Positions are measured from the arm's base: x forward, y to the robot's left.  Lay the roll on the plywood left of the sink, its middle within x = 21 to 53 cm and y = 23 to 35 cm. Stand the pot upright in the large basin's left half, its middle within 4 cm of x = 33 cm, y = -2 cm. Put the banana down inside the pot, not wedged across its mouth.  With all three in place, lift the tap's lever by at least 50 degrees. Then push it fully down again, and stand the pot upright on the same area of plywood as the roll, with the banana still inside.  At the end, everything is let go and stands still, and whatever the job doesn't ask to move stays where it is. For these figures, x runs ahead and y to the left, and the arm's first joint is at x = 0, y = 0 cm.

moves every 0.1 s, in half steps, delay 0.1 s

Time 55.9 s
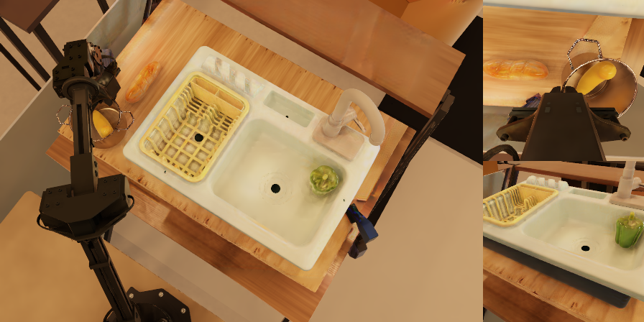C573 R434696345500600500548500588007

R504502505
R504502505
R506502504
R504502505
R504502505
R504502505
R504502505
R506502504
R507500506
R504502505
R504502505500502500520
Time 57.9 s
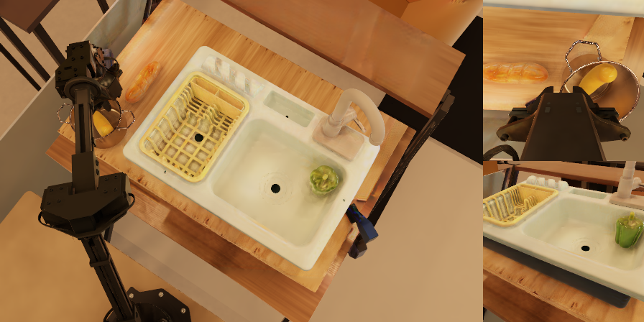C573 R434694345500600499549501587025

R488400477504498500530
R483420457504498500519
R477442444
R474458437
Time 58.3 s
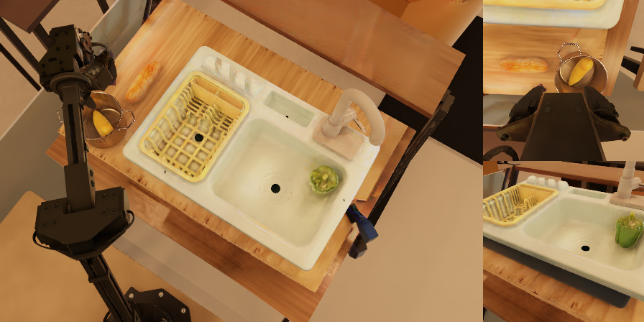C573 R434679339500600501550499587055

R477464434
R479466433
R480470436
R484480459
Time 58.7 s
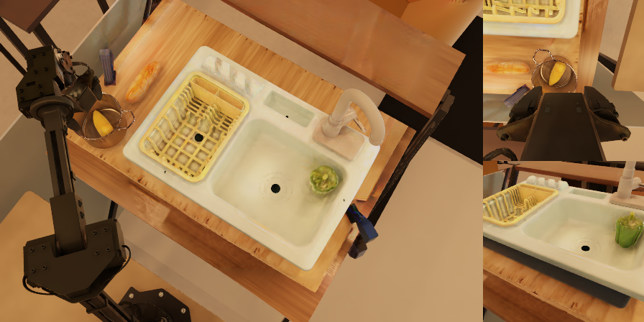C573 R431673327500600501550500587055

R487484466
R489486466
R489486466
R490488472
